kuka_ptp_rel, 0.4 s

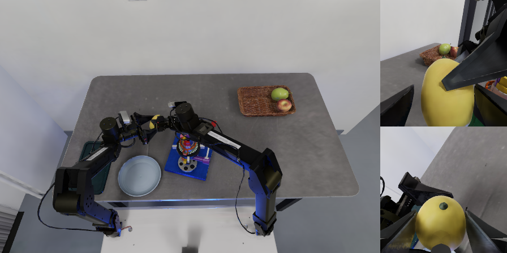R joints 44 106 87 -5 -13 33, 380 113 241, 47 78 -42, 50 -63 -60, 51. L joints -3 88 45 36 60 0, 378 126 231, 44 -90 -8, -88 -44 15, 65. Camera -121 -34 986, 53 2 -85, -1 -100 -3

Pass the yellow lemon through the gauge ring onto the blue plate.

R: GRIP(47.7)
L: PTP_REL {A1 4.29, A2 -2.90, A3 -1.97, A4 -1.95, A5 4.24, A6 1.19}
L: GRIP(66.4)
